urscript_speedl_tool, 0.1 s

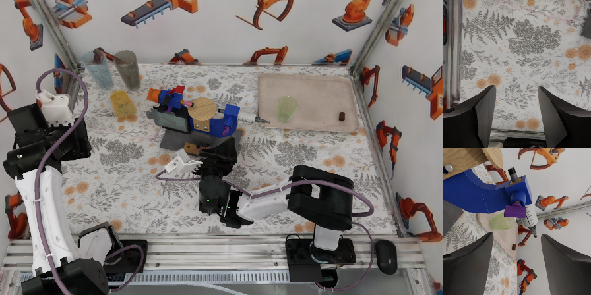R 24 751 429, 3 -1 100, 35 -94 -1, 59. L -373 720 406, -7 71 70, 99 0 10, 51. Camera 954, 2 87 49, 100 -2 0

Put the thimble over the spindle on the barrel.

speedl(in_tool([-0.013, -0.009, -0.029, 0.36, 0.20, 0.14]), a=5) # right
rq_move(98) # right
speedl(in_tool([0.000, 0.000, 0.000, 0.00, 0.00, 0.00]), a=5) # left
rq_move(115) # left
